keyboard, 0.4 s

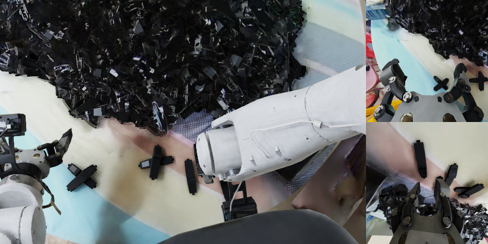R 79 933 140, 1 100 0, -98 1 -20, 35. L -297 826 197, -9 59 80, 99 0 11, 120. Camera 968, 0 97 26, 100 0 0

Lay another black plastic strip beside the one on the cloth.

R> d7 f1 s9 q2
